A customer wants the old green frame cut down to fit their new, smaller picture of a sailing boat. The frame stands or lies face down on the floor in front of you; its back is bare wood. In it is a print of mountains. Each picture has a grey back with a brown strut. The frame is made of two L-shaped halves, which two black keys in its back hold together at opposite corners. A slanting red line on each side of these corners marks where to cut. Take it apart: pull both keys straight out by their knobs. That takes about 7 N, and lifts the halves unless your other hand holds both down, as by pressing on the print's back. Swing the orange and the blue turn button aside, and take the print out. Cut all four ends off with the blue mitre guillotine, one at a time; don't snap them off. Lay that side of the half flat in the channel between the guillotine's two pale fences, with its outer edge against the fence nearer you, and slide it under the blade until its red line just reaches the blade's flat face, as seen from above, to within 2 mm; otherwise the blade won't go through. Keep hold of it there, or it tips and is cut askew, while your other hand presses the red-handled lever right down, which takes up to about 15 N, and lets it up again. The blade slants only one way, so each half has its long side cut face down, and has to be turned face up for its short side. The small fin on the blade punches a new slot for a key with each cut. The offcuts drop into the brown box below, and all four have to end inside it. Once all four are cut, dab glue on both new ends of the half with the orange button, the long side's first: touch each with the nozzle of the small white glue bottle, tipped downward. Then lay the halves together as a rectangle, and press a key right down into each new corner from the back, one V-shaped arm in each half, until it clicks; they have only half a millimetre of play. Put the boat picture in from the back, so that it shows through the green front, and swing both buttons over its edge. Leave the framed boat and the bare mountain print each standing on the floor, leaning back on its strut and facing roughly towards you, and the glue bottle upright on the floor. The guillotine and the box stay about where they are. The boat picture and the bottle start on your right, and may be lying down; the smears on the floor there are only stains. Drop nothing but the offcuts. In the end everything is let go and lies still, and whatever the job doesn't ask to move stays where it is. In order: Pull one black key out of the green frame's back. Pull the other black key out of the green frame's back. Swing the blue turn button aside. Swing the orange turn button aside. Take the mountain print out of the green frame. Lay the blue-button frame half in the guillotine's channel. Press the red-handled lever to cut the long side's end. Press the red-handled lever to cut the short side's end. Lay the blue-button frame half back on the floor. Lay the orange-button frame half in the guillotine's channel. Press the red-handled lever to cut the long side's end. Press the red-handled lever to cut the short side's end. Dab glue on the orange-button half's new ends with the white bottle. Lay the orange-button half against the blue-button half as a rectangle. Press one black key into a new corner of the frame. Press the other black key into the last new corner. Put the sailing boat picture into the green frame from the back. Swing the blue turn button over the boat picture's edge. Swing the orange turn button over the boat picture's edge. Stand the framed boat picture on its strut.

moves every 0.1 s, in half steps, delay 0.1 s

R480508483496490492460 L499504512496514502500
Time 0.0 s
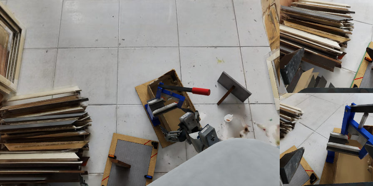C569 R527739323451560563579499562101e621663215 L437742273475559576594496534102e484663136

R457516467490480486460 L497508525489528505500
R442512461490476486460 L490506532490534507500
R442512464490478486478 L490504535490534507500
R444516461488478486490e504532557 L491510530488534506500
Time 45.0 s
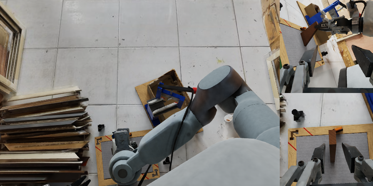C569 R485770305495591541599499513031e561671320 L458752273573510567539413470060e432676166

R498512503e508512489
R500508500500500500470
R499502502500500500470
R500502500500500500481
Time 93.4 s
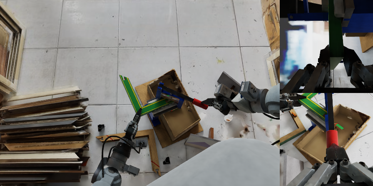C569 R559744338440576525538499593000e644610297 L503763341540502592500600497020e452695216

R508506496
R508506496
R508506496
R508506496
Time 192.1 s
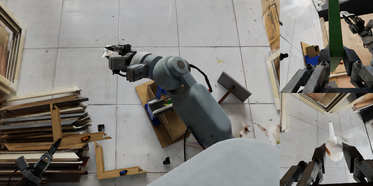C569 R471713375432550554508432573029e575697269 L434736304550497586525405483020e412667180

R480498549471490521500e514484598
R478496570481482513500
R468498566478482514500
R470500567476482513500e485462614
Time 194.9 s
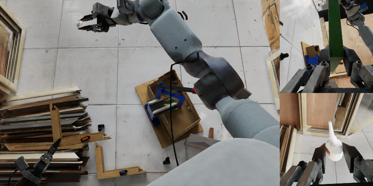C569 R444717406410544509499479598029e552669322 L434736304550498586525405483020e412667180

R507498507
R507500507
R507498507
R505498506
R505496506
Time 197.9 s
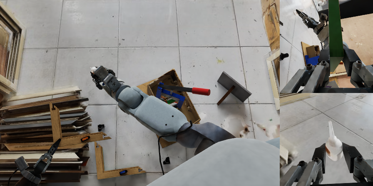C569 R451773382444551566570486570029e555694282 L434736304550498586525405483020e412667180

R535538451493510507500
R535538454491512509500
R532534459491510509500e529506486
R526524477495506507500e530500506
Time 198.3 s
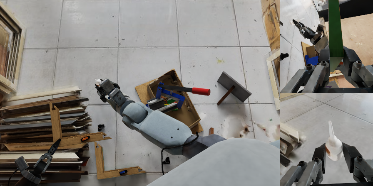C569 R455780371446551567576496565029e559696276 L434736304550498586525405483020e412667180

R520522485499502502500
R519524487496504502500
R520528485495504504500
R519522491495504504500e514498512
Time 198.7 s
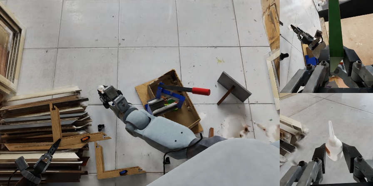C569 R457783367445550567576498565029e562696276 L434736304550498586525405483020e412667180

R518520495496504502500e513496519
R513510502
R509510509
R511514513
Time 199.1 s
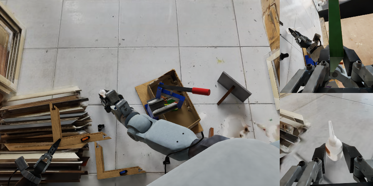C569 R458786365445550567577501564029e563696278 L434736304550498586525405483020e412667180

R509516511e495494524
R507516510e496494527
R510510514
R512506514
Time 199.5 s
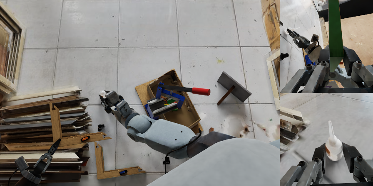C569 R458788365444550566577501564029e562695280 L434736304550498586525405483020e412667180

R513506509500502497522
R513506509498502499522
R510504510498502499516
R512502511
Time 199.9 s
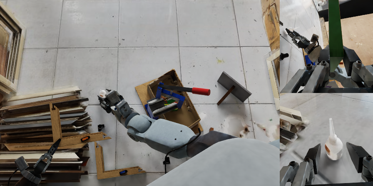C569 R458789365445551566577501564050e561695280 L434736304550498586525405483020e412667180

R512502511
R512502511
R514504512
R514504512
R512504511
R512502511
R512502511
R512502511
R512504511
R512504511
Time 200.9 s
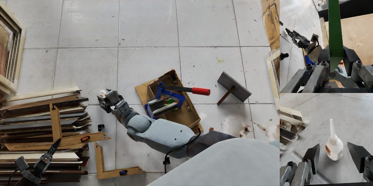C569 R458789365445551566577501564050e562695280 L434736304550498586525405483020e412667180

R510502510
R509500509
R509502509
R509502509
R509502509
R509502509
R509502509
R509500509
R509500509
R509502509
R509502509
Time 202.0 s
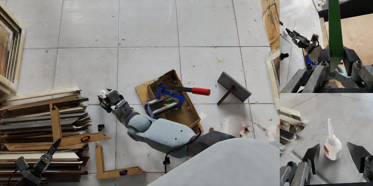C569 R459789365445551566577500563050e565695280 L434736304550498586525405483020e412667180

R509502509
R507502507
R507502507
R521482491494498498505
R537464472489496495505
R537456475491496496500
R520444475488490496500e579488509
R521436473483488493500e580482522
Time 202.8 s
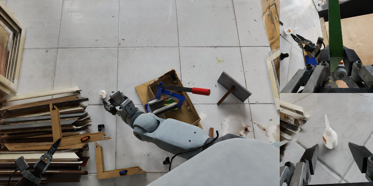C569 R465783358445560558574503567054e577695279 L434736304550498586525405483020e412667180

R522436479486488492500
R508432471483488493500
R508432471481488492500
R506432485485490494500
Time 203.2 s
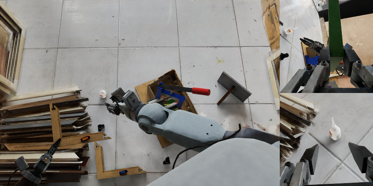C569 R469771351446571544568507573054e588692282 L434736304550498586525405483020e412667180

R498436482485494494500
R492432477484498491500
R485422477484498491500e501478557
R474426474485504494500e497468584 L509512504
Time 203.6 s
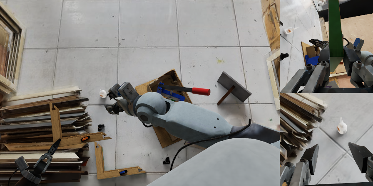C569 R468760343449580531567514573054e589690287 L434736304550498586525405483020e413668181

R473434476491508491500 L519524508
R467442464490510493500 L527530510
R463448462492514497500 L529536511
R461452465494520498500e451512500 L532544513
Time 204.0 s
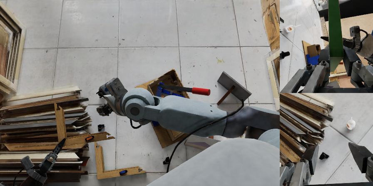C569 R463749337457585530574514565054e584687295 L438742305550498587525405483020e416672184

R459458454490524500500e446514494 L537548514
R461460458493524500500 L535548513
R462466453493526503500 L534548511
R467472450493528503500e447512482 L532546513
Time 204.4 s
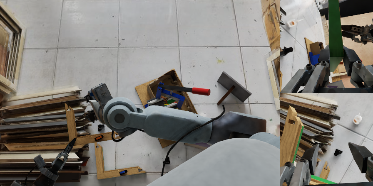C569 R455741326463587532585518550054e574690293 L446751308550497586525405483020e421677188

R484484471494518501500e472496515 L519528508
R482486477497514500500 L505510503
R485486480499520502500
R480488466495518504500e471500499
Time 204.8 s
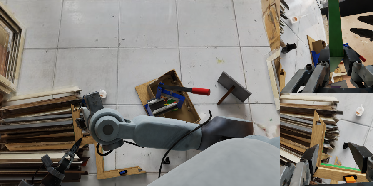C569 R451738319467588534591520536054e567691291 L448755309550498587525404483020e423680191

R491496479496512502500e483492517
R492496494500510500500
R493502493498510499500
R490502490497510500500
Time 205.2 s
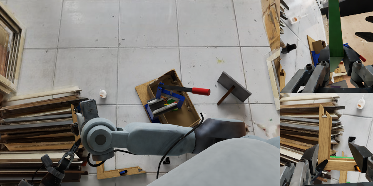C569 R449737315469589534594522528054e562691291 L448755309550498586525405483020e423680192

R493504493497510500500e489492519
R496506492497508500500e489488529
R496502499500508500500
R497502498498508499500
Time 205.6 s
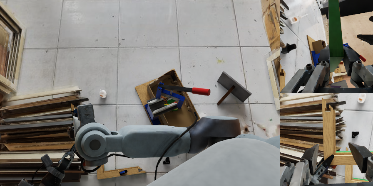C569 R448738312471589534595523521054e559691293 L448755309550498586525405483020e423680192

R494500498e491490520
R498500503e497488525
R502498514
R502500511
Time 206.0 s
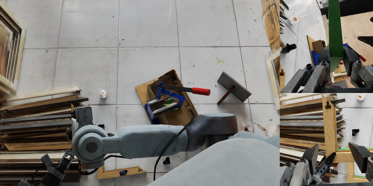C569 R447738310472590534595523520054e558690294 L448755309550498586525405483020e423680192

R501500508
R501500508
R500500510
R500500510
R500500510
R501500508
R501498508
R500498507
R500498507
R501498506
R501500506
R501500506
R501500506
R501500506
R501500506
R501500506
R499498504
R499498504
hold
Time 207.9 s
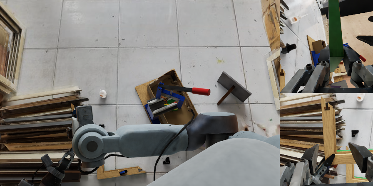C569 R447739311472590534595522519054e558690295 L448755309550498586525405483020e423680192

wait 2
R493512507500500500492
R486524512499500502492
R484532516500500500494
R487530515e490484527
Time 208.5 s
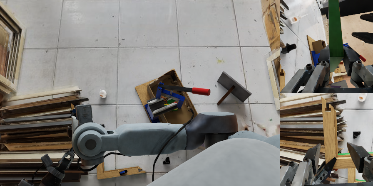C569 R445742314471590534595523519047e557689296 L448755309550498586525405483020e423680192

R490518510e493482534
R495516511
R494518505
R496518502
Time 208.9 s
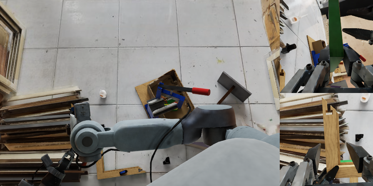C569 R444746316472590534595523519047e556687300 L448755309550498586525405483020e423680192

R494510498e497486525
R494508498e495482531
R495510507
R498516506
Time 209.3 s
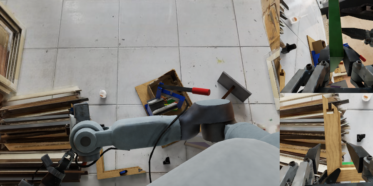C569 R443748317471589534595523519047e555685303 L448755309550498586525405483020e423680192

R498516503
R497510500e496488519
R496504495500498500460e496488519
R499500502502498501460
